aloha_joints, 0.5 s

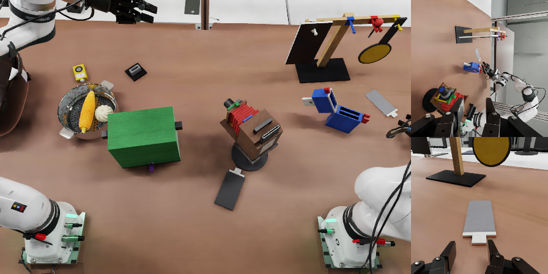R joints -42 41 -20 -118 83 101 -156, 437 -861 37, 74 51 -43, 56 -83 -1, 48. L joints -17 -5 1 -114 -70 111 12, 517 158 502, 0 -91 -42, 1 -42 91, 33. Camera -151 -7 1105, 42 0 -91, 2 -100 1
[-0.304, -0.094, 0.013, -1.986, -1.230, 1.943, 0.205, 0.37, -0.740, 0.709, -0.353, -2.063, 1.451, 1.765, -2.731, 0.53]

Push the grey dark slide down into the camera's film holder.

[-0.304, -0.094, 0.013, -1.986, -1.230, 1.943, 0.205, 0.38, -0.767, 0.717, -0.332, -2.052, 1.471, 1.775, -2.733, 0.53]
